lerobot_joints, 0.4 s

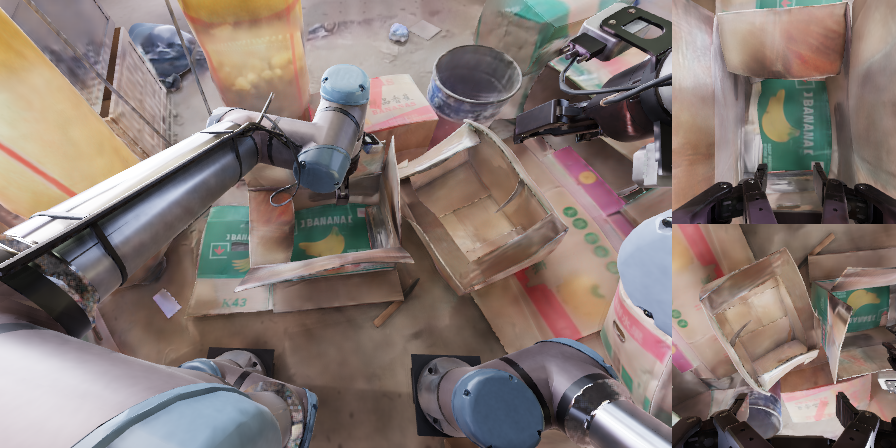R joints -71 -54 -111 -77 83 16, 375 -297 622, 48 3 -87, -3 100 2, 88. L joints -104 -96 -111 -64 93 71, 445 13 345, 0 4 -100, 99 10 0, 49. Camera 72 -2 938, 43 3 -90, 3 -100 -2
{"right_j1.pos": -71.1, "right_j2.pos": -53.8, "right_j3.pos": -111.4, "right_j4.pos": -77.2, "right_j5.pos": 82.8, "right_j6.pos": 16.5, "right_grip.pos": 100, "left_j1.pos": -103.7, "left_j2.pos": -95.9, "left_j3.pos": -111.0, "left_j4.pos": -64.0, "left_j5.pos": 92.6, "left_j6.pos": 70.8, "left_grip.pos": 56}

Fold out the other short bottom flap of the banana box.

{"right_j1.pos": -71.1, "right_j2.pos": -53.8, "right_j3.pos": -111.4, "right_j4.pos": -77.2, "right_j5.pos": 82.8, "right_j6.pos": 16.5, "right_grip.pos": 100, "left_j1.pos": -102.1, "left_j2.pos": -95.9, "left_j3.pos": -114.0, "left_j4.pos": -64.6, "left_j5.pos": 104.0, "left_j6.pos": 71.9, "left_grip.pos": 57}
